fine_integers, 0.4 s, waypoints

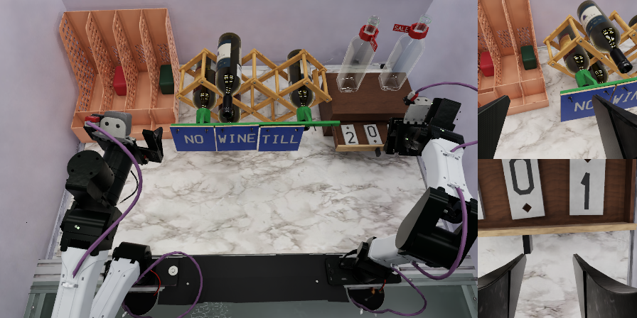R 328 -420 125, 63 -1 -78, -5 -100 -2, 48. L 250 257 340, 98 -19 0, -19 -98 0, 86. Camera -170 42 941, 49 -1 -87, -1 -100 0
32793,-42014,12542,-29571,790,-10461,4805,25035,25681,33970,21200,-2062,21242,8551

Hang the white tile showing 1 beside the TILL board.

37081,-46780,14238,-31074,650,-4908,5256,25035,25686,33971,21206,-2055,21250,8572
